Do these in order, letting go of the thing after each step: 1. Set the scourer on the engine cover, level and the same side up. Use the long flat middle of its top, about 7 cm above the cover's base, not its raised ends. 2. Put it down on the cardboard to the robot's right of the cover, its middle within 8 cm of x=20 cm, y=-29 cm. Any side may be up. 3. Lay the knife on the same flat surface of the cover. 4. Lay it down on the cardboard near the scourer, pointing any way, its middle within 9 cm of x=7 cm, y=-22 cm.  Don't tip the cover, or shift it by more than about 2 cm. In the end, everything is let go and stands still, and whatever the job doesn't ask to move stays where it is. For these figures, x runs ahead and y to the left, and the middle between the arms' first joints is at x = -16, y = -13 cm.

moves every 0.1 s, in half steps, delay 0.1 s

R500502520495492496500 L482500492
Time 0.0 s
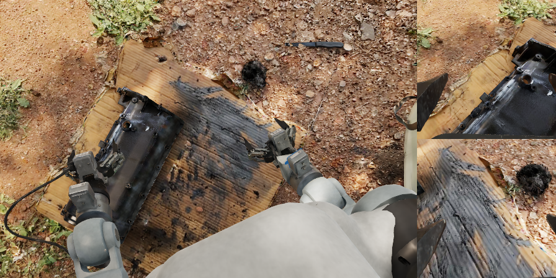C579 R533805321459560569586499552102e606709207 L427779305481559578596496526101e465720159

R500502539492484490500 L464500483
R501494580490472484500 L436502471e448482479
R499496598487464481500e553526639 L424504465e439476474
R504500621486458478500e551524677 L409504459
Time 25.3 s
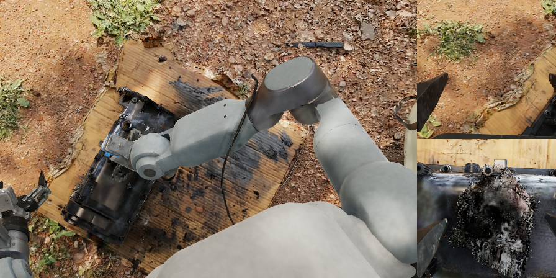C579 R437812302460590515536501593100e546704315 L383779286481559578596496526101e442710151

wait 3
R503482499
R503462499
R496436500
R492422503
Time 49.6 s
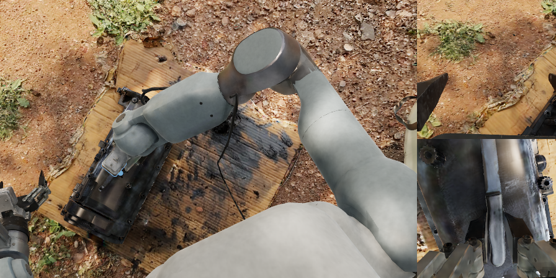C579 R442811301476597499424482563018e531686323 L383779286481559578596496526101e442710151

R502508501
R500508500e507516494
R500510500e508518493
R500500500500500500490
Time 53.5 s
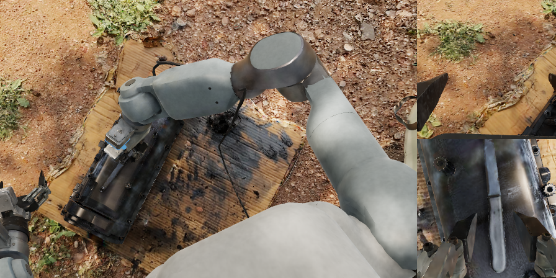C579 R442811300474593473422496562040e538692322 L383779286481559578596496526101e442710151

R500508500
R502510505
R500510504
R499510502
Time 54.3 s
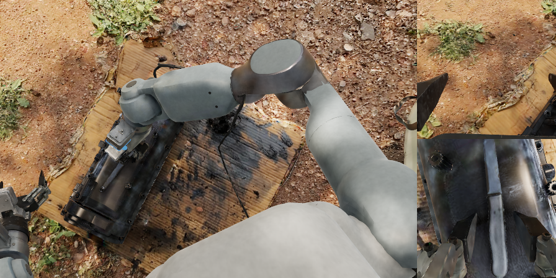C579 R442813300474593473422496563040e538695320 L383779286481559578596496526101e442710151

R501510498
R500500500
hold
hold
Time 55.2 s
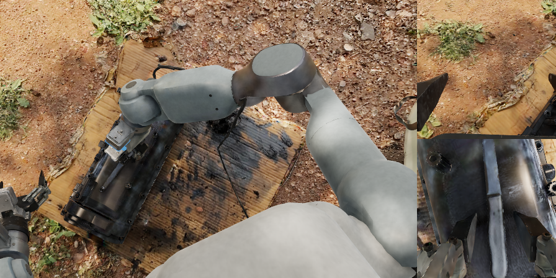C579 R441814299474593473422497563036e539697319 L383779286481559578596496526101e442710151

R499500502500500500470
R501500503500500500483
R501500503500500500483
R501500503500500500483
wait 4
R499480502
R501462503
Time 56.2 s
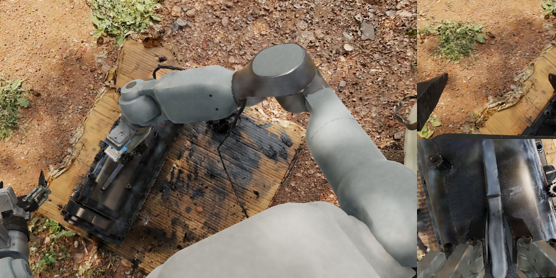C579 R442813299474592472422497563018e539697319 L383779286481559578596496526101e442710151

R510444502
R521436497
R552440493500504500490
R571446489501506498490e589484523
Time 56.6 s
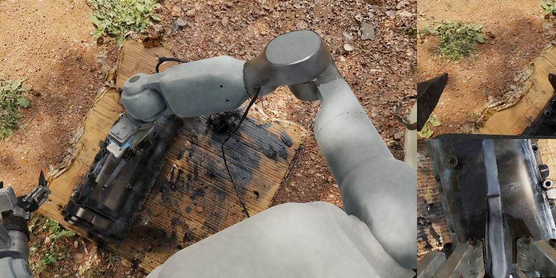C579 R446804300474593473423497564018e547693324 L383779286481559578596496526101e442710151

R599462486500508496490e607490516
R608470479499508497490
R617490479499508497490
R615504480499508497490
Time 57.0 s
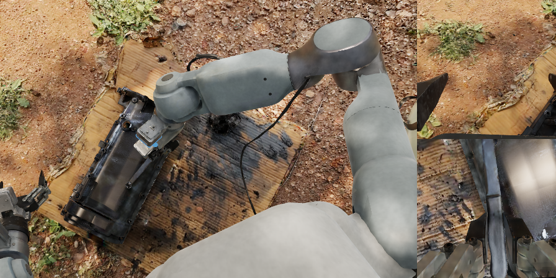C579 R466797300475594476428498569018e567690327 L383779286481559578596496526101e442710151

R613528479500508496490
R612544481500508496490
R609560482500508496490
R609568484500508496490
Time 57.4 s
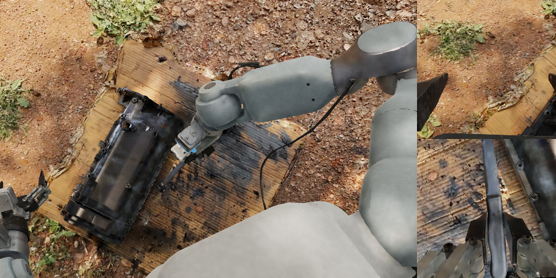C579 R489804298476595478432500574018e585689324 L383779286481559578596496526101e442710151

R600570484498506495490
R592570487498506495490
R571566495500506496490
R557562495502506496490
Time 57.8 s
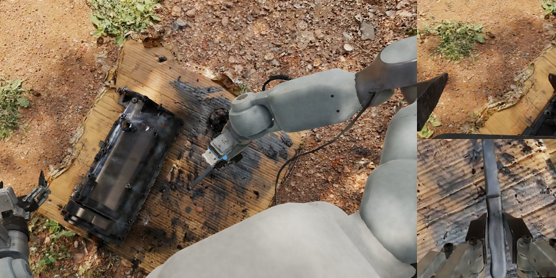C579 R507817296477595479436502577018e595690319 L383779286481559578596496526101e442710151

R530544496
R517534497
R504518502
R501508498
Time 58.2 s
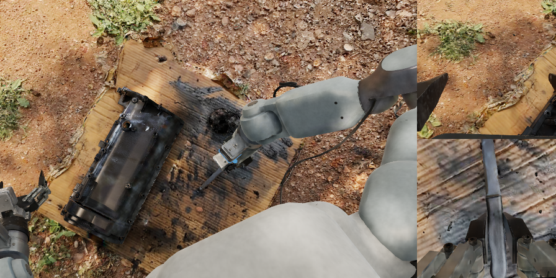C579 R513825296478596480438502578018e597693316 L383779286481559578596496526101e442710151

hold
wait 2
R500506496
R498512495498500499490
R498514495
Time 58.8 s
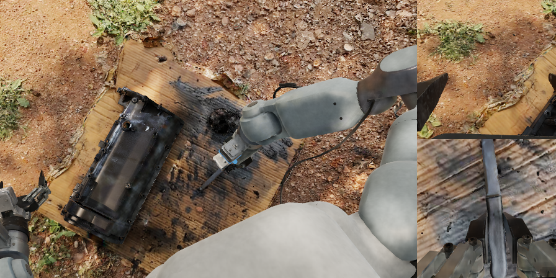C579 R513826296478596480437502578018e596693316 L383779286481559578596496526101e442710151

R501512498
R501510498
R501508498
R501508498
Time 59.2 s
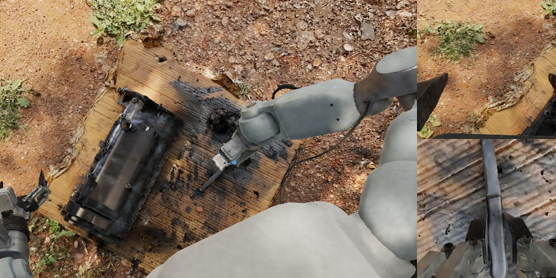C579 R513828295478595480438502578018e595694316 L383779286481559578596496526101e442710151

R500508500
R500508500
R500508500
R500500500
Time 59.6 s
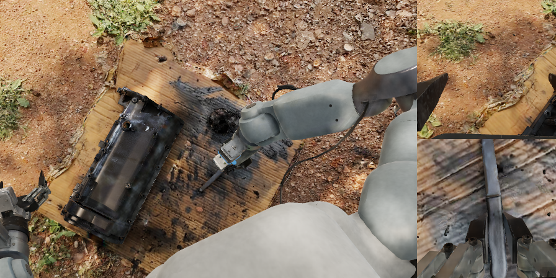C579 R513829295478595479438503578018e595695316 L383779286481559578596496526101e442710151

R500500500
hold
hold
R500498500500500500524
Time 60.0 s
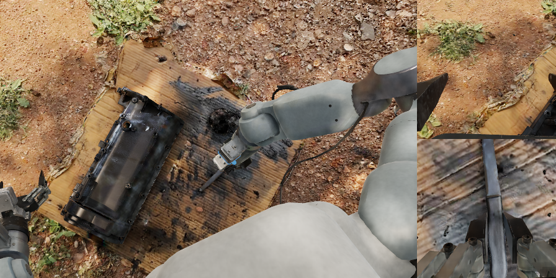C579 R513830295478595479438503578018e595695316 L383779286481559578596496526101e442710151

R500498500500500500524
R500494500500500500521
R500492500500500500508
R501478503
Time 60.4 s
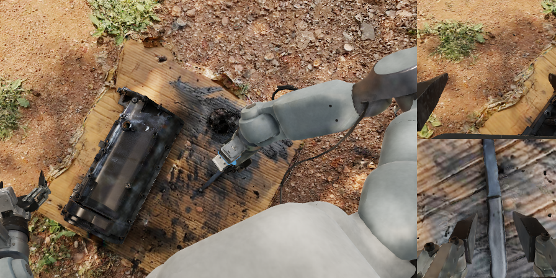C579 R513829295478595479437503578040e595695316 L383779286481559578596496526101e442710151

R501464503
R498432504
R496408500
R490394502
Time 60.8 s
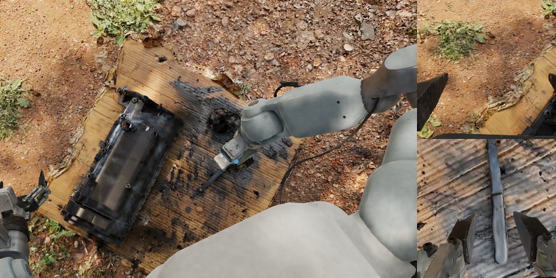C579 R514821295479596479438503578041e599690317 L383779286481559578596496526101e442710151

R487392499
R489432499
R491472500
R497496501
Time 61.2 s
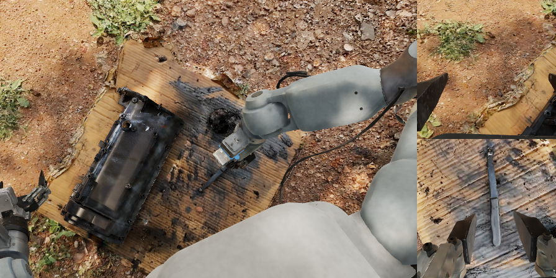C579 R513805295478595479437503578041e604683318 L383779286481559578596496526101e442710151

hold
hold
hold
hold
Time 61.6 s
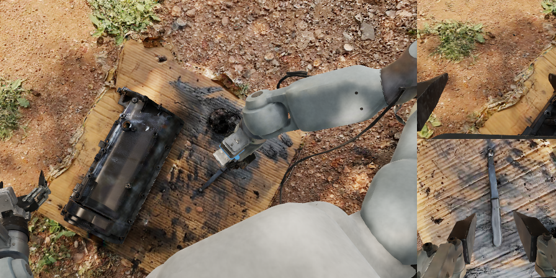C579 R513805295478595479437503578041e604682318 L383779286481559578596496526101e442710151

hold
hold
hold
hold
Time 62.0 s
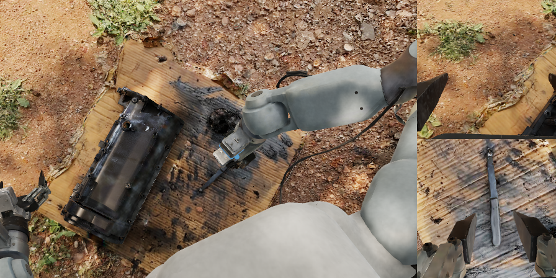C579 R513805295478595479437503578041e604682318 L383779286481559578596496526101e442710151

hold
hold
hold
hold
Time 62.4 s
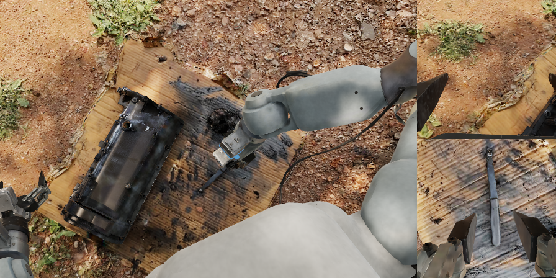C579 R513805295478595479437503578041e604682318 L383779286481559578596496526101e442710151

done
